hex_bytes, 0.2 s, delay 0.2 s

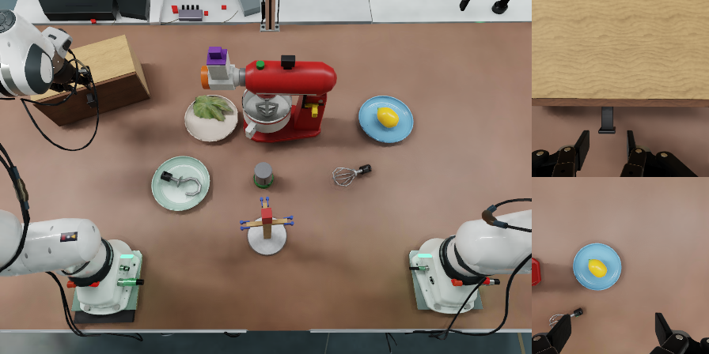R 511 569 650, 7 100 -3, 100 -7 0, 89. L -607 860 637, -7 97 22, 94 -1 34, 44. Camera 1058, -1 93 36, 100 1 0

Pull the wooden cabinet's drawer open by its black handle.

8008008008008008000077FF80081D8037F7803815
